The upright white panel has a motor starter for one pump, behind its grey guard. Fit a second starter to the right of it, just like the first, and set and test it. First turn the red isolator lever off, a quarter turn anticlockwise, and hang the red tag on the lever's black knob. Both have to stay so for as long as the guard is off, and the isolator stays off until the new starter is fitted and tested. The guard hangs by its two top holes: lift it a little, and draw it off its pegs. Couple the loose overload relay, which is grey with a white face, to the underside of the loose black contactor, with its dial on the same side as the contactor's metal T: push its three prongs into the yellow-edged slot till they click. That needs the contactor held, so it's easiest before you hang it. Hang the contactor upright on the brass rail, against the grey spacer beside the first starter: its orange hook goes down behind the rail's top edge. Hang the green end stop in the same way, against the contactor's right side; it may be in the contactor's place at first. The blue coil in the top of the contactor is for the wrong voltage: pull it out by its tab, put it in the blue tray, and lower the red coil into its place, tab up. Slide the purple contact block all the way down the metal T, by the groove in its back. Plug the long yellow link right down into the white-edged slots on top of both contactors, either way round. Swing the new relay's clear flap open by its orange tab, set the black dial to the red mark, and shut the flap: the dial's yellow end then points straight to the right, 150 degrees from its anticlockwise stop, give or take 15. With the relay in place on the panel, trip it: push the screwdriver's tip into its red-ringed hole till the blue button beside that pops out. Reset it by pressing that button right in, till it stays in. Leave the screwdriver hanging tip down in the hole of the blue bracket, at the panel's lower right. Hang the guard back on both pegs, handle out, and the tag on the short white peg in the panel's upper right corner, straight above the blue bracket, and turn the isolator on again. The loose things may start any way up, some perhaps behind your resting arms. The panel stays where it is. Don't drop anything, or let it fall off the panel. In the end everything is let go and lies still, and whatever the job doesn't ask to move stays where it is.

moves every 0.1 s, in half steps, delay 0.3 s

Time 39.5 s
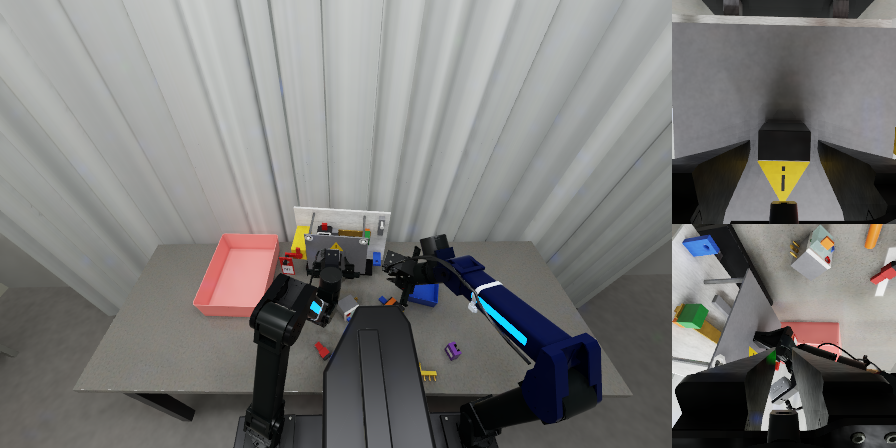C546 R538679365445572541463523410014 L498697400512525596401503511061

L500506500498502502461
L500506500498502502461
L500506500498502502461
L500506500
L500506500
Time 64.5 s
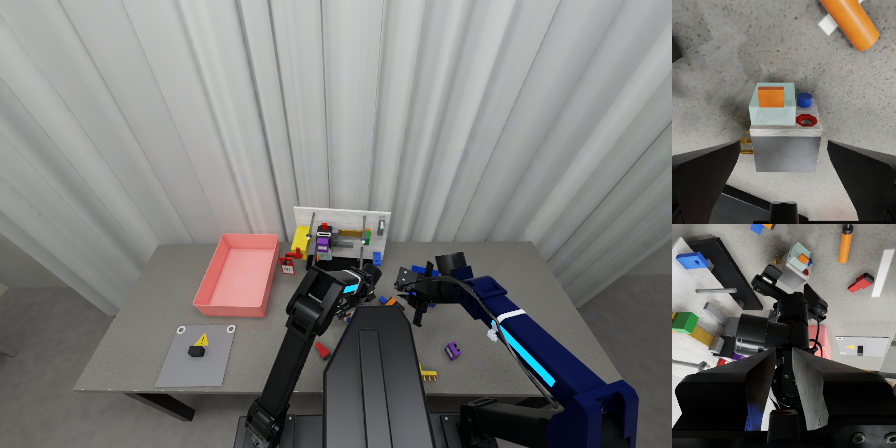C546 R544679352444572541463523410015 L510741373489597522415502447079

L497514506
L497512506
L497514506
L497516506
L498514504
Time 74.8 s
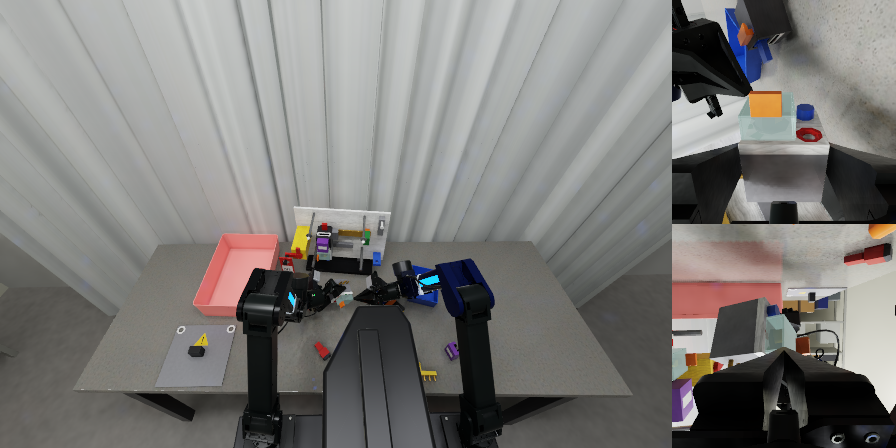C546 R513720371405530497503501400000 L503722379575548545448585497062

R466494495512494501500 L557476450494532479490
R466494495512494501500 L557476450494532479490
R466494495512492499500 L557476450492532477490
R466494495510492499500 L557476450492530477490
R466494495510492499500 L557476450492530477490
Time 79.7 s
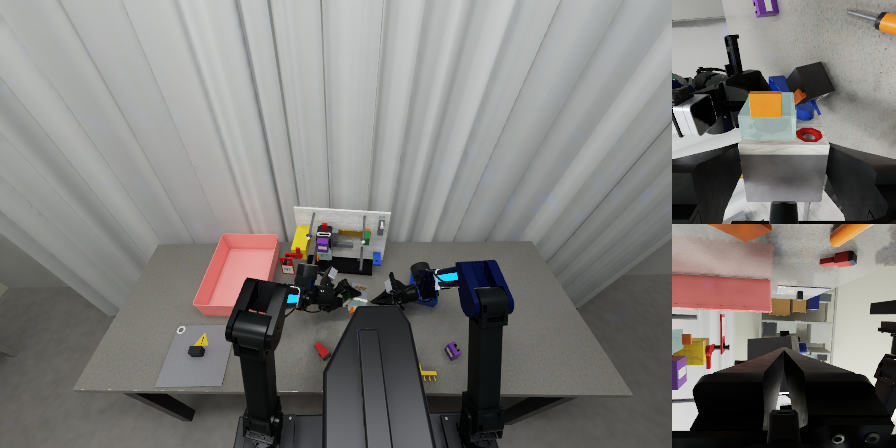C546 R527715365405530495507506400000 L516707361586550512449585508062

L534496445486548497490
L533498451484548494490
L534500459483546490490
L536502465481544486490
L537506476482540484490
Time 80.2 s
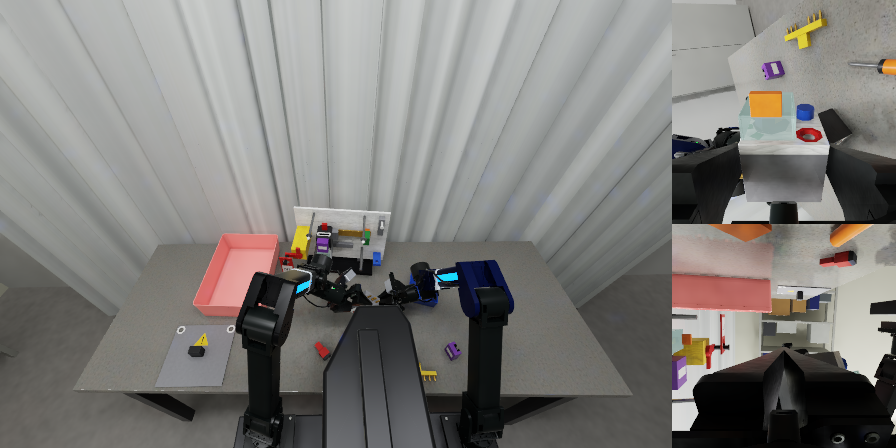C546 R527715365405530495507506400000 L525705351582553476452585523062

L536508484480538482490
R508486503506500501514 L522500486483522486490
R516470504512498501507 L506492482487508491490
R526446503522494504509 L503486490493500493490
R532434503528492505500 L503488494492500495490
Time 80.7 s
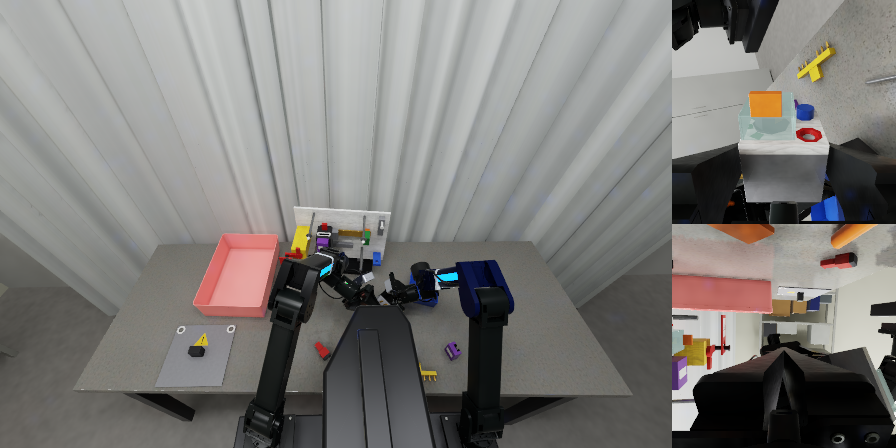C546 R527715365405531496507508401002 L531709349575544452465590527062

R528446501524492504500 L503488494490498495490
R528446501526492503511 L501488492490498495490
R530440501530490501510 L499494492492498497490
R526448501526492501506 L498498496
R528450499526490499513
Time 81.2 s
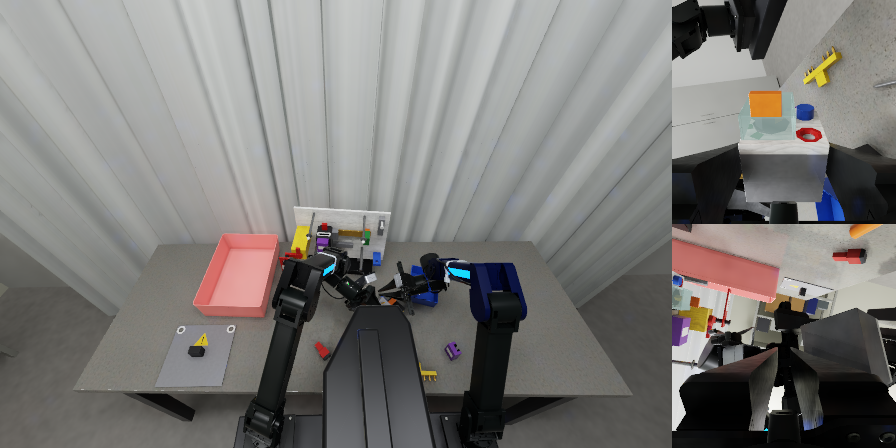C546 R533703367405530497512527405015 L532707348576542451467591526062

R530446499530488497513
R532442501537486494522
R530450499539484492516
R523472492534480485528
R515486487530478481521
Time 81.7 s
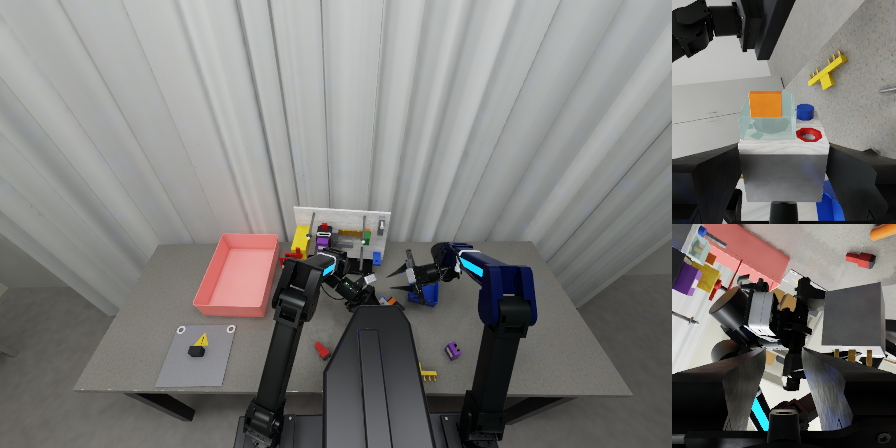C546 R541687370406533498521555419042 L532707348577541450467591524062

R504512476519474474515
R497532468509470469505
R492544461495472469500
R494546461487476474500
R496540463484482480500
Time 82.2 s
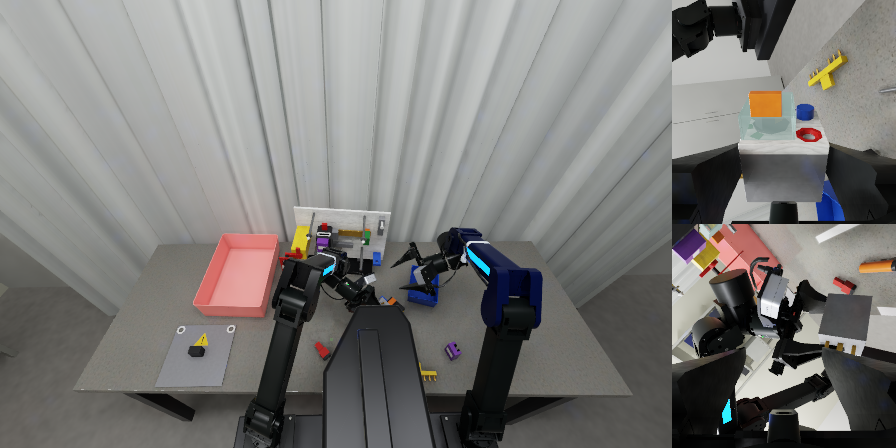C546 R542686368413548490543565437069 L532707348577541450467591524062

R499526474489490487500
R498520478489492491500
R498518478487492491500
R498518476485492490500
R500514478487492493500
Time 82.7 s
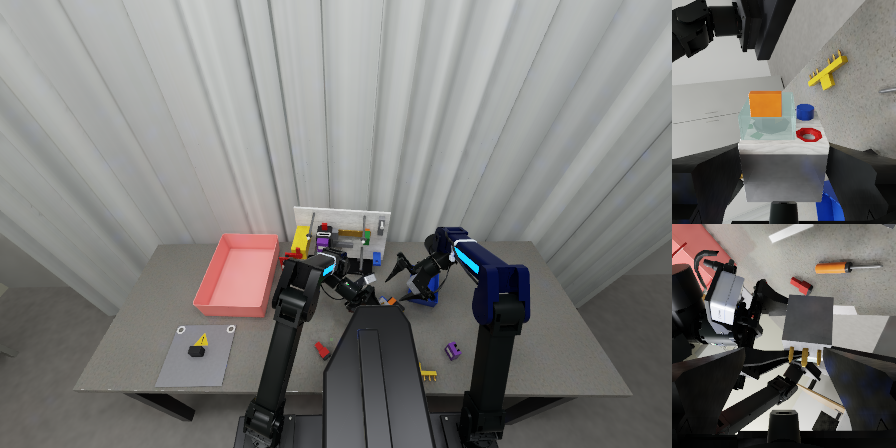C546 R541693362423559475560554441069 L532707348577541450467591524062

R500514480487492493500
R500514480489494493500
R500514480489494493500
R502512482489496493500
R501508486490496495500
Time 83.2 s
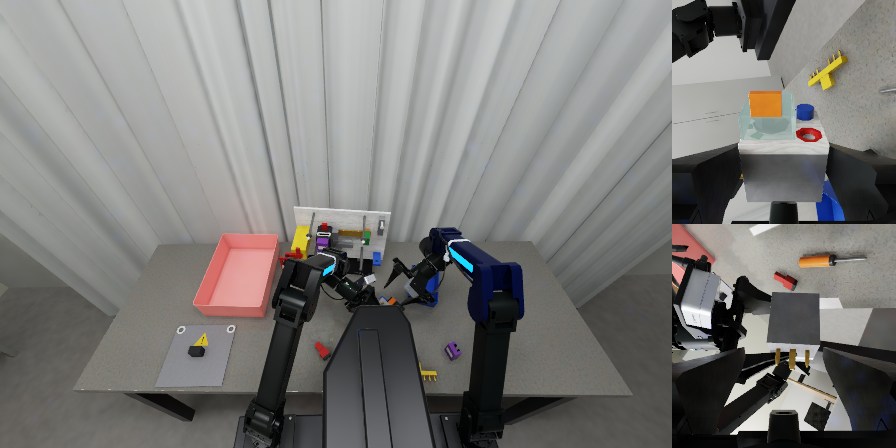C546 R540696359428561468566548443069 L532707348577541450467591524062

R501504490492498497500
R501502492492500499500
R503502492494500499500
R503502492494500499500
R503502494
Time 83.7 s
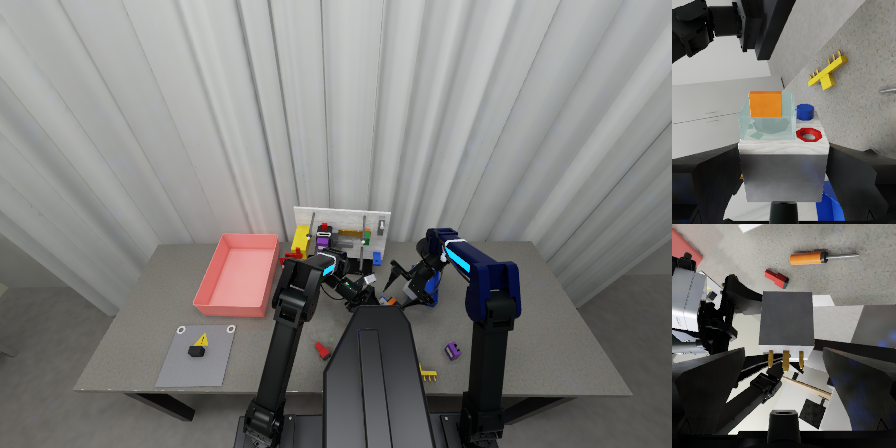C546 R540697357430562465569545443069 L532707348577541450467591524062

hold
hold
hold
hold
R487510493
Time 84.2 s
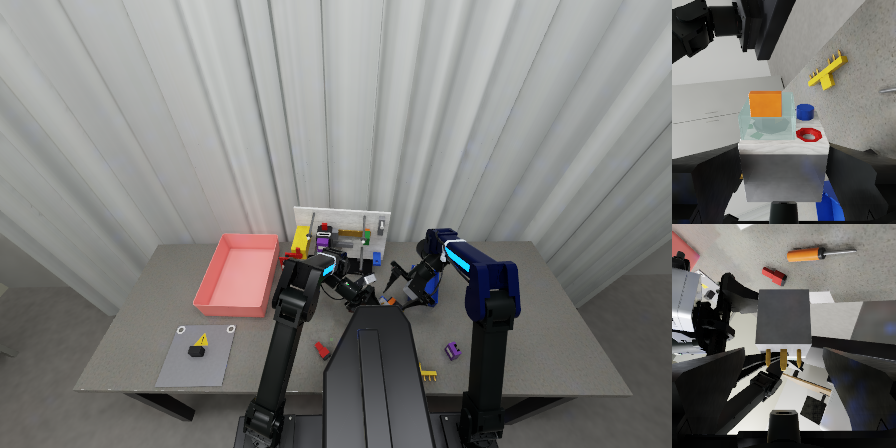C546 R540697357430561464569544442069 L532707348577541450467591524062

R477518486502498498500
R475514489
R478510496
R484510498
R484510498
R484506500
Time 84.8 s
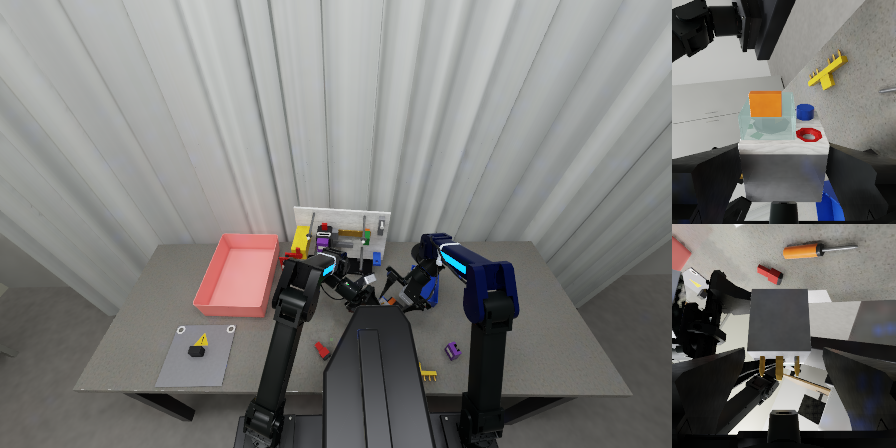C546 R537701354431562462570543443069 L532707348577541450467591524062

R486504501
R486504501
R484504500
R484502500
R490498503502502502460
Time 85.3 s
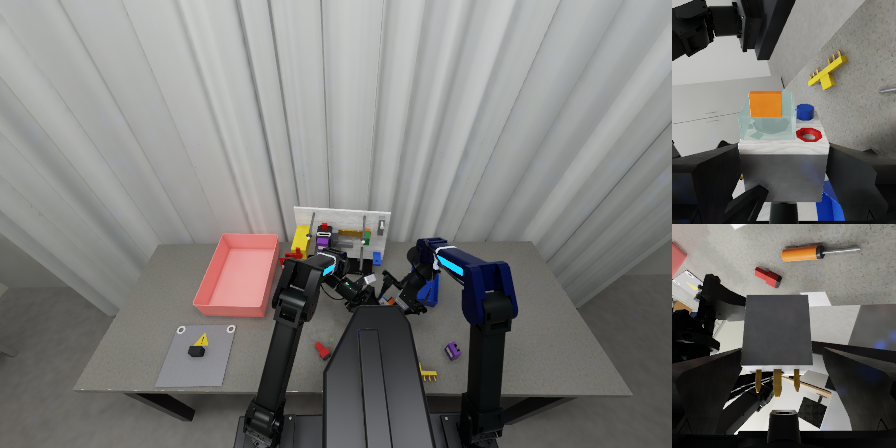C546 R534704352432563462571542443069 L532707348577541450467591524062

R494494503502502504460
R500496502502502500460
R500496500500502500460
R500496500500502500460
R500496502500500500460
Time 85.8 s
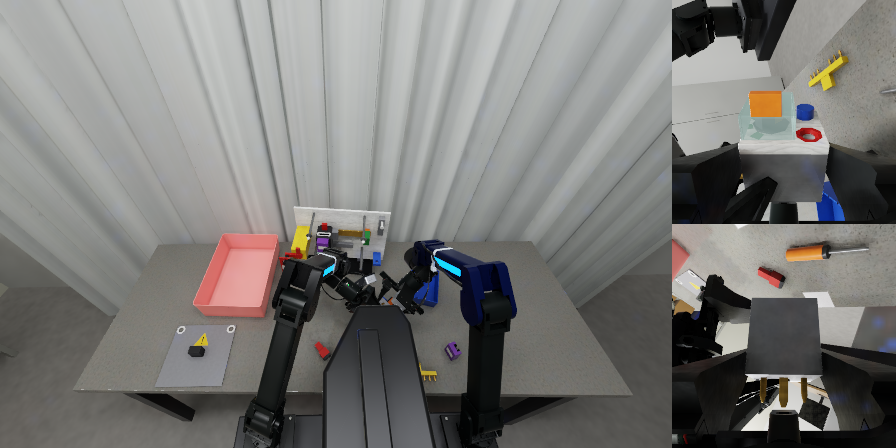C546 R532704352431562463570544443054 L532707347577540450468591524062

hold
hold
hold
hold
L498500502500500502514
L498500502500500502512
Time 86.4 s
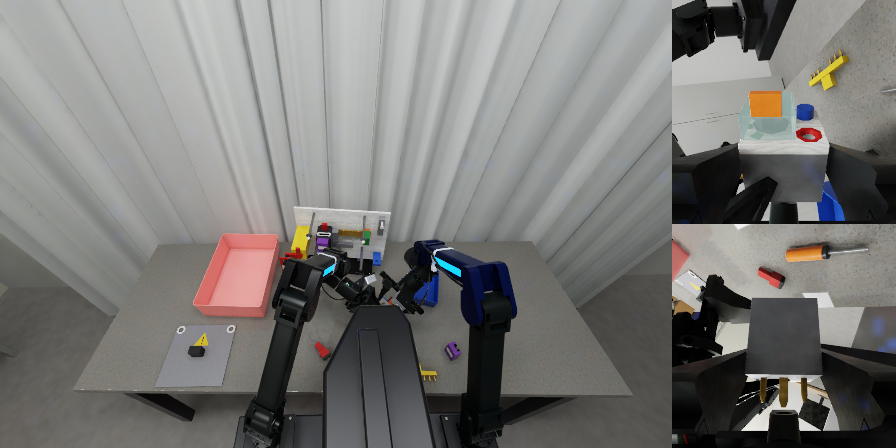C546 R532704352431562463570544443054 L532706347577540450468592524062

L498502500500500502510
L503504494
L505504494
L502504496
L500504498
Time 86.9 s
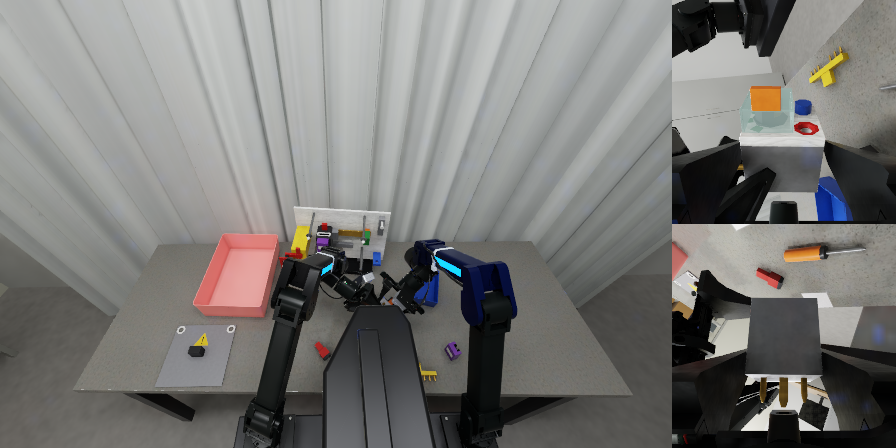C546 R533704352431563463570543443054 L531706349578540451468592523072

L500504498
hold
hold
hold
hold
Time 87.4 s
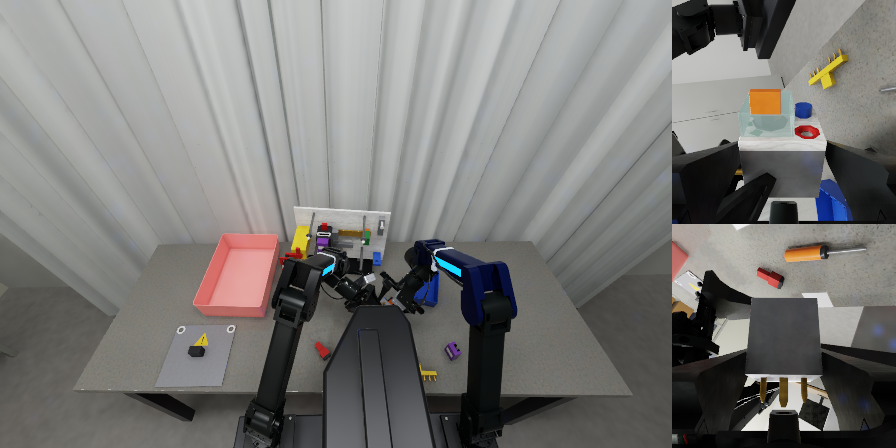C546 R533704352431562463570543443054 L532706348577541451467591524072

hold
L485492509
L472486517
L450478521
L434476519
L451482509
L456492479
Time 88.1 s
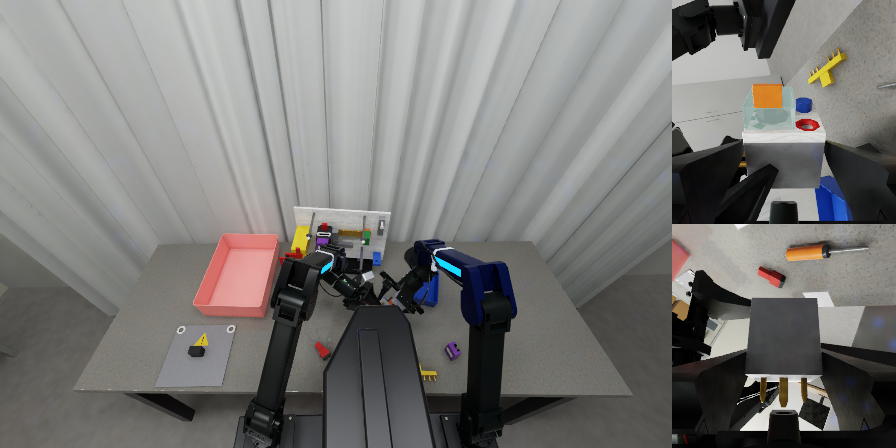C546 R532704352431562463570544443054 L526703351577541451467591525072

L452498457
L456496461
R495508510496502498490 L456494461
R490514521495504493490 L457496445
R490516521493506493490 L459498446
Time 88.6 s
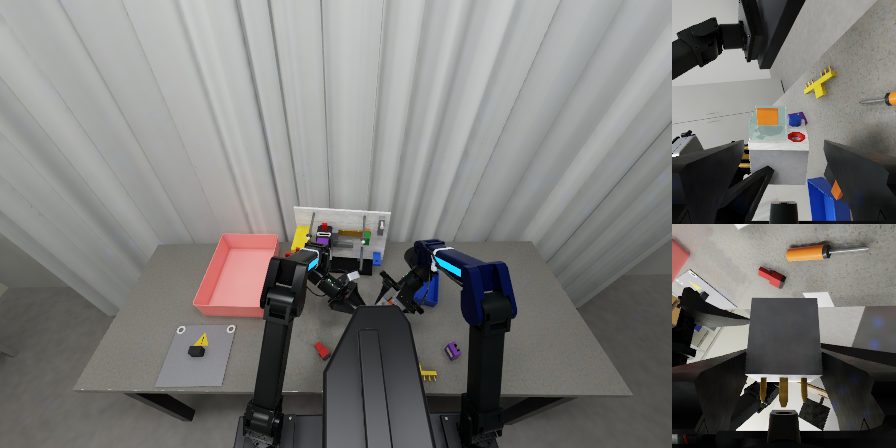C546 R532704352431562463570544443054 L516702347577541450467591523072

R483528530487508489490 L466498456
R477542544484510484490 L472500461
R478544540482510482490 L477498466
R478546536482512480490 L484498476
R476552536480512480490 L490498483
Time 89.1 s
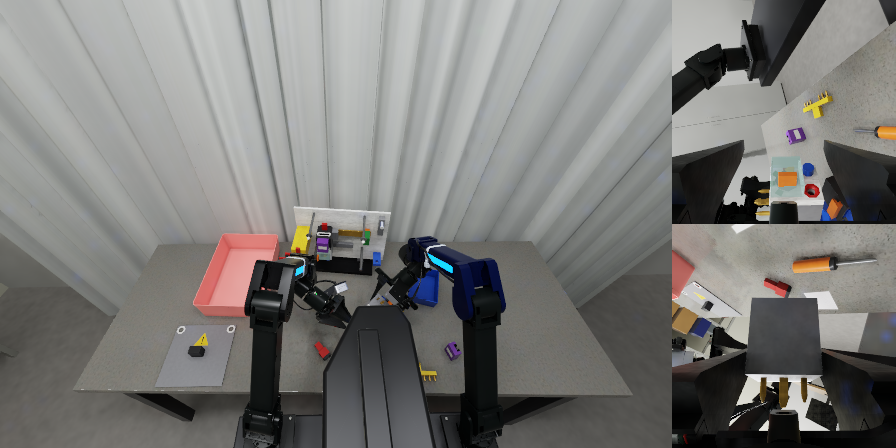C546 R527710361432563462569536437054 L507702334577540450467591523072

R474558536480512480490 L491498485
R475562528480512478490 L493496491
R475564524480514478490 L496496498
R476562522480514478490 L498496500
R489540511487508485490
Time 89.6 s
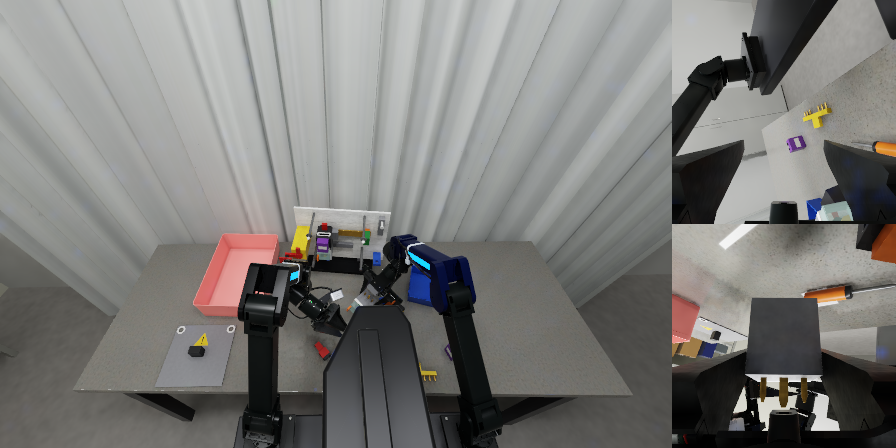C546 R520723370437566459566518427054 L505702331577541450467591524072

R496534504491506487490
R495534506493506489490
R493542505493506489490
R496540504495504491490
R500522504497502494490
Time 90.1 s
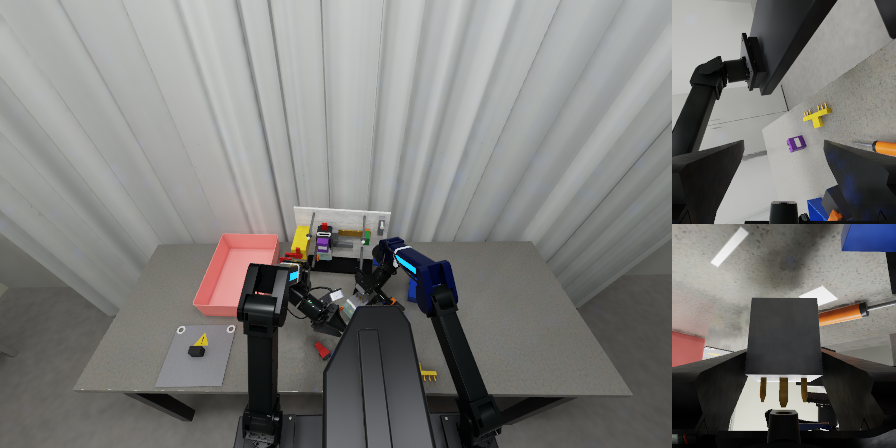C546 R516732372440567457562506422054 L505702331577541450467591525072

R504518504
R504518500
R504522498
R504524500
R504518502
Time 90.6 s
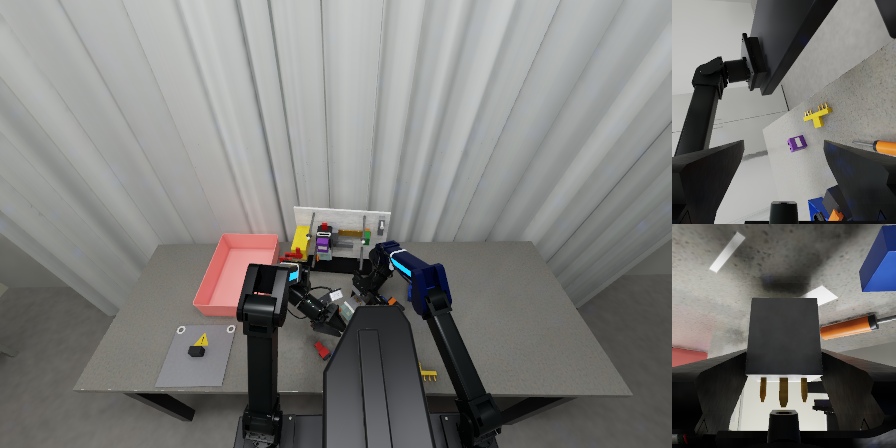C546 R515737373440568457561504421054 L505702331577541450468591524072

R506516503
R506518503
R506516501
R506512501
R506508501
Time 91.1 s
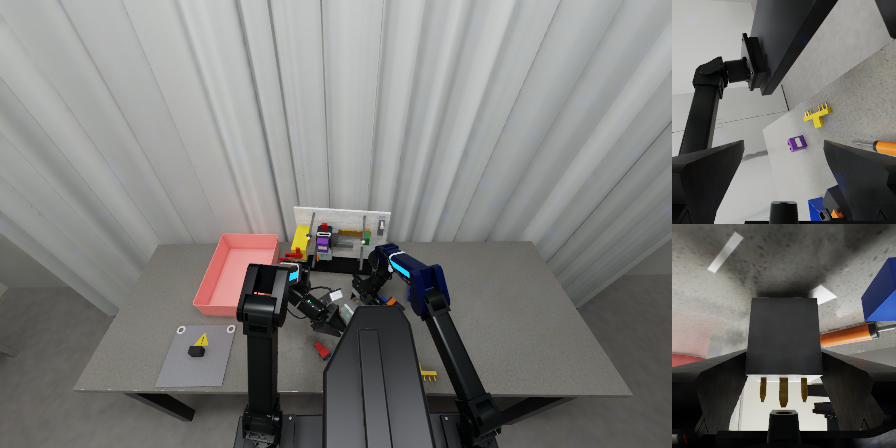C546 R515740373440568456561503421054 L505702331577541450468591524072

R506506501
R506506501
R506506501
R506506501
R504504500
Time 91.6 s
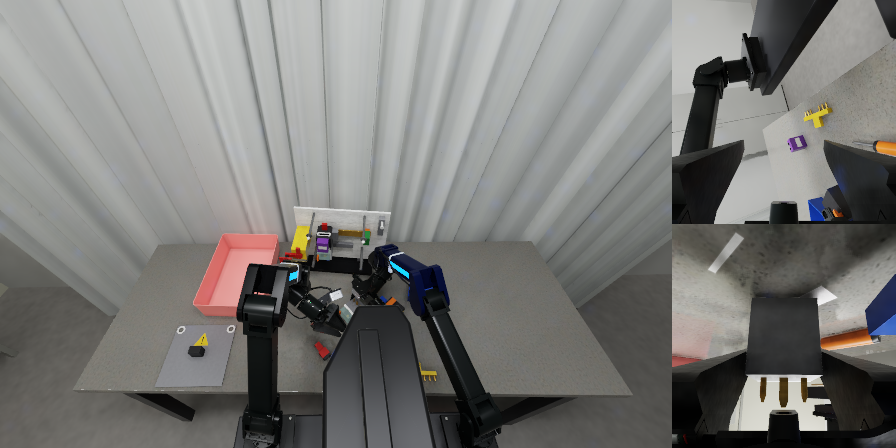C546 R515741373441568457562503421054 L505702331577541450468591524072

hold
hold
hold
R500502500500500498516
R500502500500500498516
R500502500500500500514
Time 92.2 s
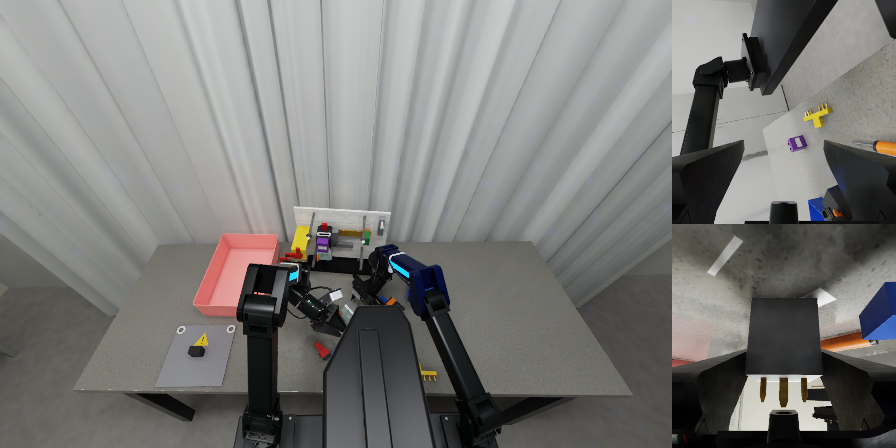C546 R516741373441568457561503421054 L505702331577541450468591524072

hold
hold
hold
hold
hold
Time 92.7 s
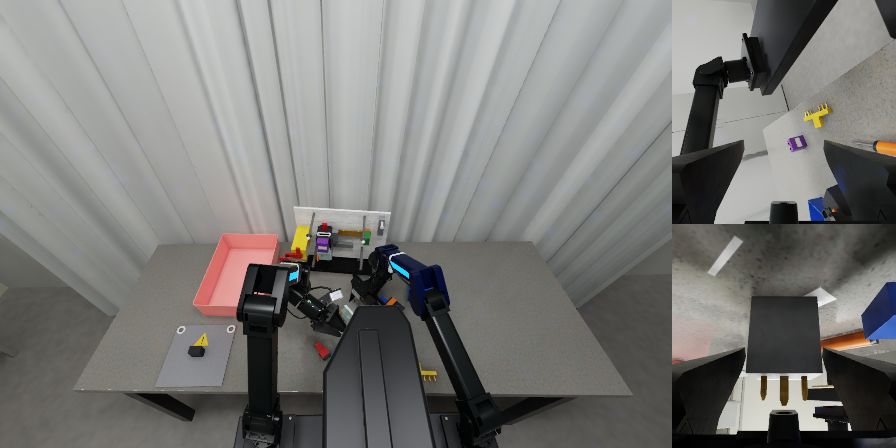C546 R516741373441568457561503421068 L504702330577540450468591524072

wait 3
R508482505 L486502482498500502500
R513464509 L473502465
R519450506500500498500 L459502450
R522444500498502496500 L454504441
R520440500499502494500 L452504439
R514460497 L468502461504502502500
R513474475495506487500 L468502459
R512478457492512481500 L463502448502502500500
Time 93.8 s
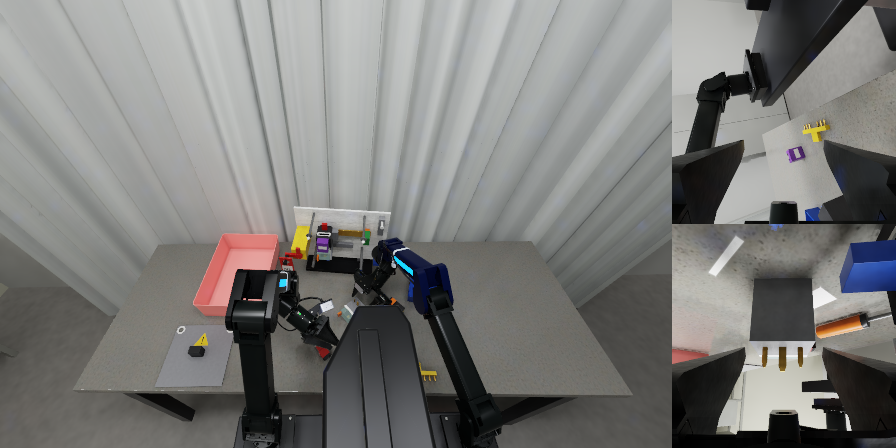C546 R519731374442569457561502421069 L495702318577540450467591523072

R507480467496510483500 L466504456
R504484460496514479500 L475502467
R510488441491520471500 L479500472500502498500
R506488458494514477500 L486500480
R506488464496518478500 L495498489
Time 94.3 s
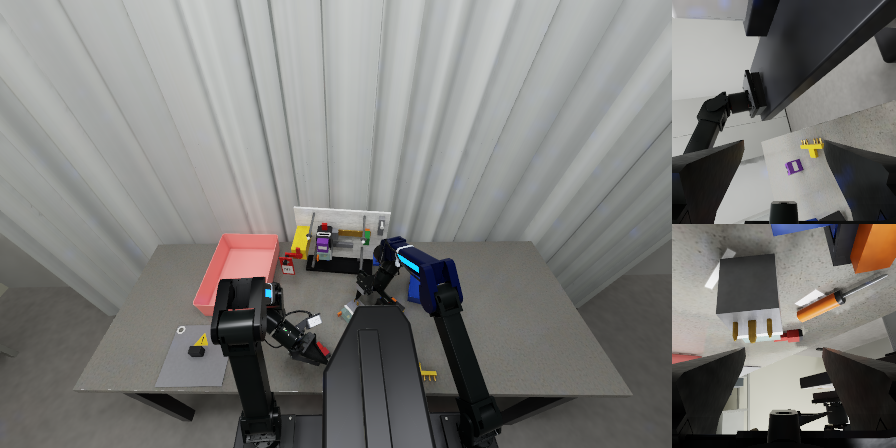C546 R522728366447573456556491417069 L489702310577541451466591524072

R513490453493522471500 L498498496
R515486449492526465500
R513486455494528463500
R516492463496530463505
R517492470498530464505
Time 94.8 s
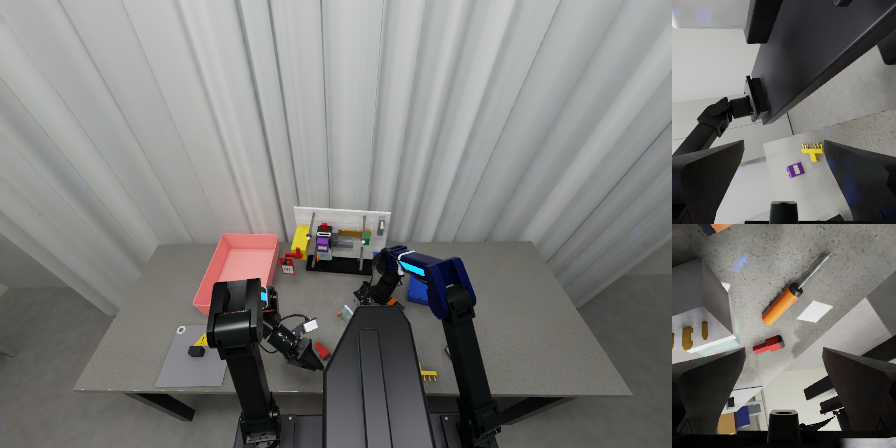C546 R525725351460581457537472411069 L487702308577541451467591524072

R511494487500522478500
R513494493500522478500
R517494492499526474500
R513494493500520478500
R512494499502520478500
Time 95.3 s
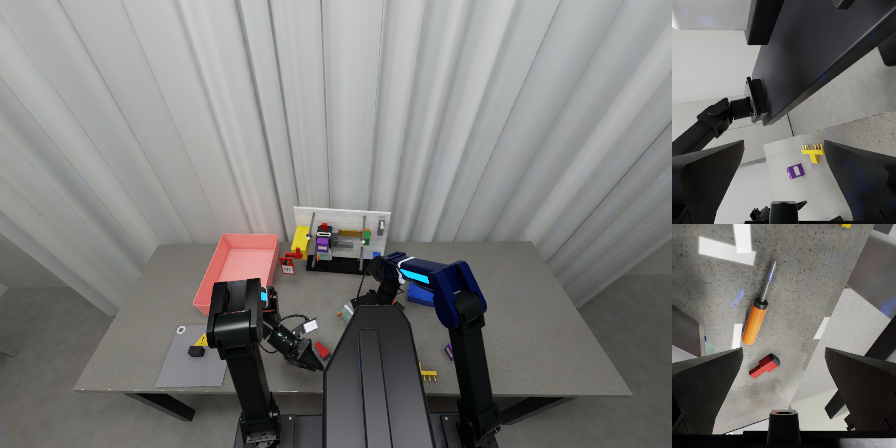C546 R528724345472588461513463408073 L487702307577540450467591524072

R516496502502522476500
R516494502502520480500
R514496503502518482500
R515496508502518482500
R515496512504520480500
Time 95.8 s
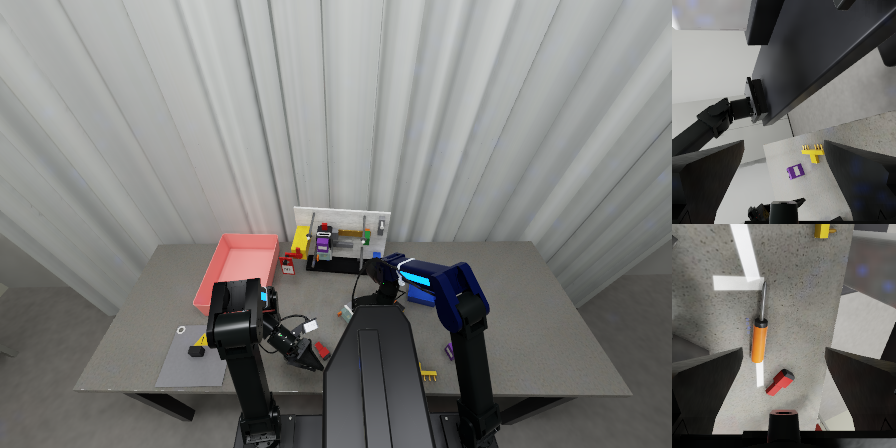C546 R531724344481592464493463408073 L487702307577540450467591524072

R511496511504516484500
R505496507503510490500
R502496502
R502496502
R502496502
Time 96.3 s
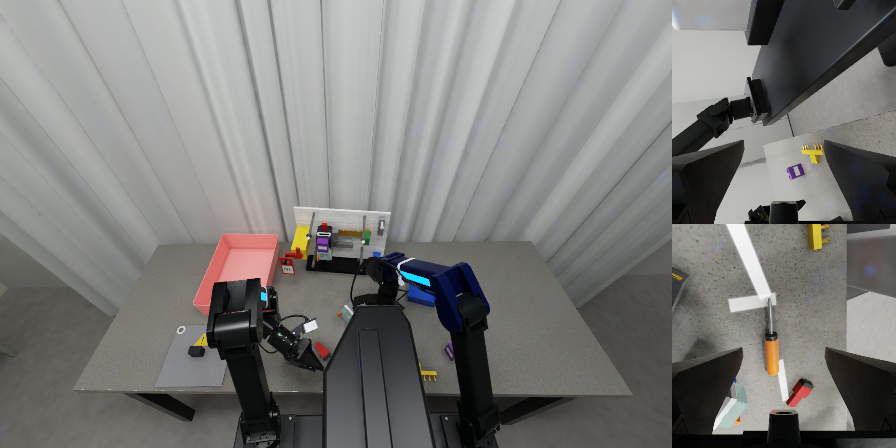C546 R534723346487593467479465409073 L487702307577540450467591524072

R502496502
R500496502
hold
hold
hold
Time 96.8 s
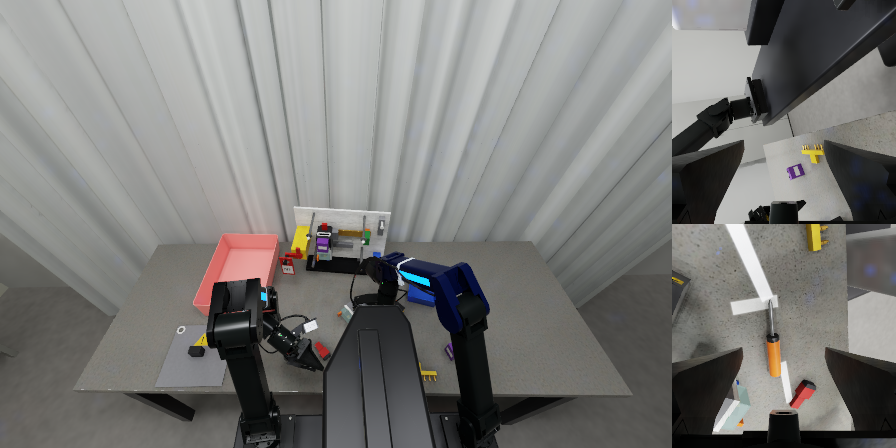C546 R534723346488594467478465409073 L487702307577540450467591524072

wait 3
R501502488501506494500
R503506474503512488500
R507510471506522481500
R510514479508530477500
R517514508511534473500
